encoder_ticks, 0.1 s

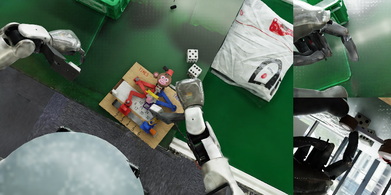R joints -48 -7 69 -52 65 -5 8, 486 -52 76, 46 6 -89, 66 64 39, 23, tips 91 100 104, 39 138 133, 15 103 70, -4 109 76, -20 104 68. L joints -34 49 -34 -93 -24 -47 -6, 375 314 166, -26 -16 -95, -89 43 17, 38, tips 96 -103 97, 41 -149 135, 15 -102 70, -3 -112 70, -17 -107 70. Camera 141 -94 1157, 24 13 -96, 47 -88 0
1504,1969,2833,1452,2786,1988,2143,23,91,100,104,39,138,133,15,103,70,-4,109,76,-20,104,68,1658,2611,1660,985,1770,1516,1974,38,96,-103,97,41,-149,135,15,-102,70,-3,-112,70,-17,-107,70

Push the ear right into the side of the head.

1504,1974,2834,1462,2787,1984,2142,0,91,100,104,39,138,133,15,103,70,-4,109,76,-20,104,68,1658,2611,1660,985,1770,1516,1974,43,96,-103,97,41,-149,134,15,-102,70,-3,-112,70,-17,-107,70
